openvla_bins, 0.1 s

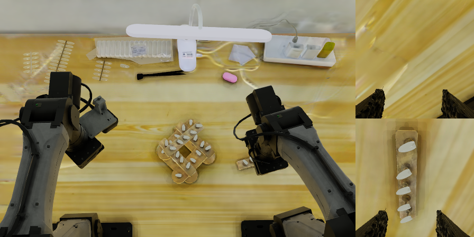R 197 97 919, 1 34 94, 28 90 -33, 47. L -216 70 874, 0 31 95, 72 66 -22, 54. Camera 967, 0 -30 -96

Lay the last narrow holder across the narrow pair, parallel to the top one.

128 129 129 127 129 128 128 128 128 128 128 128 128 147
